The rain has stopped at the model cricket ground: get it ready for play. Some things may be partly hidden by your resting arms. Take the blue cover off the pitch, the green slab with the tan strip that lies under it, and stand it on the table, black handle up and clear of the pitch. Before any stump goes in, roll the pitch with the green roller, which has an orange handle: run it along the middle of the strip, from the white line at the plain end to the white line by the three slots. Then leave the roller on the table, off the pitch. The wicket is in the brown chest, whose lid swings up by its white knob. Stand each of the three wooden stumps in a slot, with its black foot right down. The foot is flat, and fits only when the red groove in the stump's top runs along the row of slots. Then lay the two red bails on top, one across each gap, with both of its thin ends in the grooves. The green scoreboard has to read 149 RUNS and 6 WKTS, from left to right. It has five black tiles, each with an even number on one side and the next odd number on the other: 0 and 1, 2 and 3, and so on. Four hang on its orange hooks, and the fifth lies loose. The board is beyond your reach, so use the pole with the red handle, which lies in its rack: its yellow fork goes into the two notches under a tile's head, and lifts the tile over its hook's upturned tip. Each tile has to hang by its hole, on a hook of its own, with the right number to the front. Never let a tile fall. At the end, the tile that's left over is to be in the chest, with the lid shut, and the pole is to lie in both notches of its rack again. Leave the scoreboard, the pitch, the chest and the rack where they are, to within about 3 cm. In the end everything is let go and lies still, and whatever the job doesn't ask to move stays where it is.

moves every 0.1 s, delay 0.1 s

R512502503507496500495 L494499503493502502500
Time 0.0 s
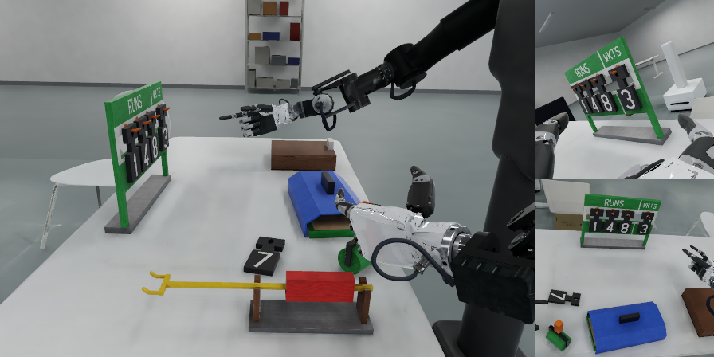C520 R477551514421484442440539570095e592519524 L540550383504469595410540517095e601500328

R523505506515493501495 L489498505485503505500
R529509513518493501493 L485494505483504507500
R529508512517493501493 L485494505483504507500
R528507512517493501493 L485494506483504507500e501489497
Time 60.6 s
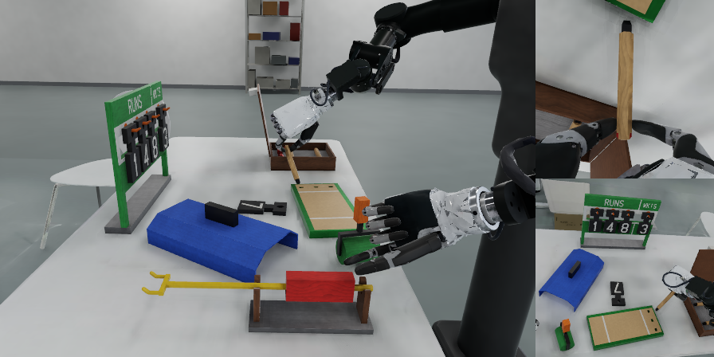C520 R514571492480591535413500450012e583495532 L530569363416550478501542591066e605486324

hold
hold
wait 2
R501502497
R502503493
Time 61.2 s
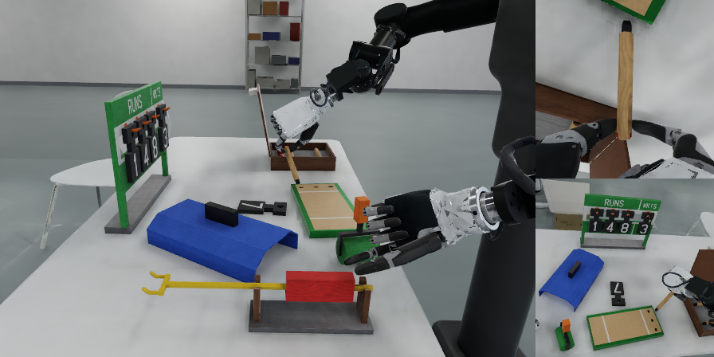C520 R514571492480591535413500450012e583495531 L530569363416550478501542591066e605486324

R503500492495502498500
R505497493492504496500
R506495493489506494500
R508494492487507493500e508506509
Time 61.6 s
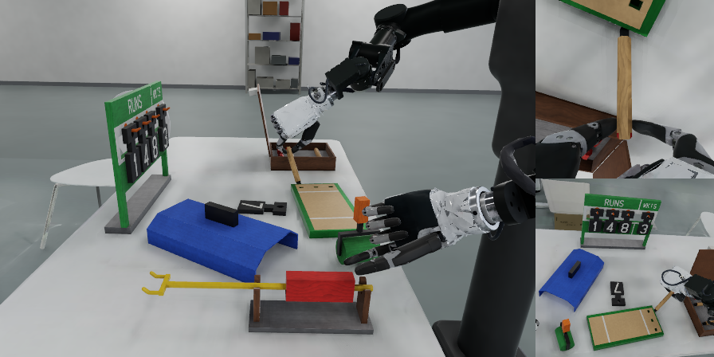C520 R516570489487595527410500456012e584496532 L530569363416550478501542591066e605486324

R508494491485507494500e509507510
R509497491484507494500
R508497491485507494500
R508496490485507494500
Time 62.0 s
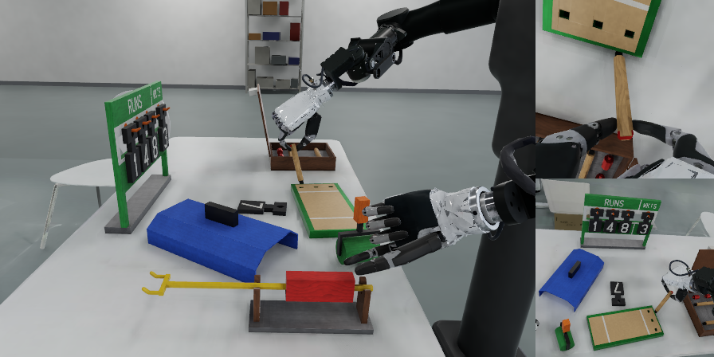C520 R519568485497600506406499466012e586497536 L530569363416550478501542591066e605486324

R507497489484507495500
R506497489484507495500
R505499494491504497500
R504500495492503498500
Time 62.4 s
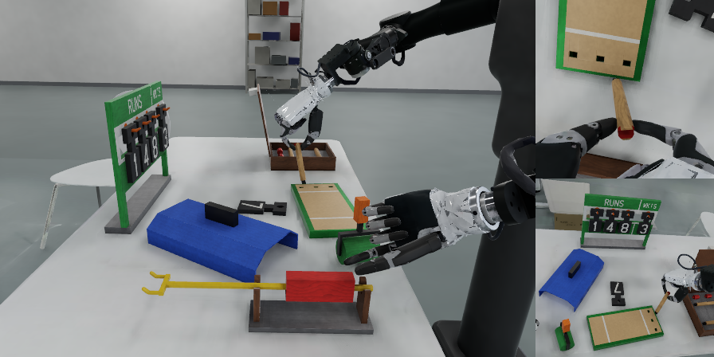C520 R521566482503599487403500475012e589499538 L530569363416550478501542591066e605486324

R504499492490504498500
R504500493490504498500
R503500492490504498500
R503500492490505498500
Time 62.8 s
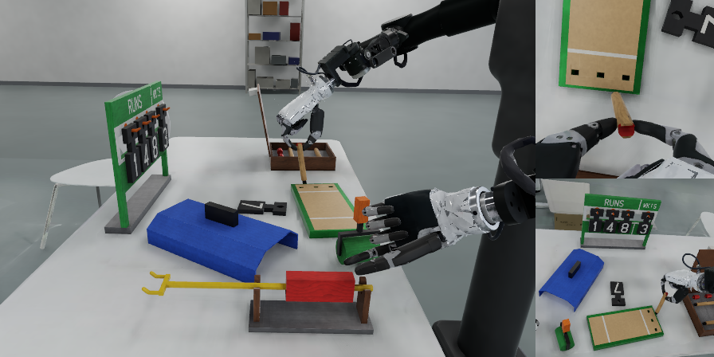C520 R521566479504596472402499481012e591500539 L530569363416550478501542591066e605486324

R503501493490505498500
R503501495493503498500
R503501498497500499500
hold
